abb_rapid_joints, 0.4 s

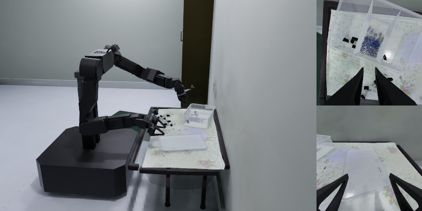R joints 5 5 -1 -106 -4 0 32, 438 -217 105, 93 1 -37, 2 -100 1, 99. L joints 55 -29 -66 82 58 53 -69, 555 207 132, 36 5 -93, 13 -99 0, 27. Camera 598 -1754 828, -12 93 -34, 99 12 0
T_ROB_R: MoveAbsJ [5.4,4.6,-0.7,-105.8,-4.0,-0.2,32.3], vmax, fine, tool0;
T_ROB_R: g_MoveTo 99.2;
T_ROB_L: MoveAbsJ [54.9,-28.5,-66.1,82.0,58.4,53.1,-69.5], vmax, fine, tool0;
T_ROB_L: g_MoveTo 27.4;

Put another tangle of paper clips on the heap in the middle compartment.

T_ROB_R: MoveAbsJ [5.6,4.6,-0.8,-105.5,-4.1,-0.1,31.8], vmax, fine, tool0;
T_ROB_L: MoveAbsJ [54.5,-21.9,-70.2,84.9,54.6,66.3,-72.9], vmax, fine, tool0;
T_ROB_L: g_MoveTo 27.6;
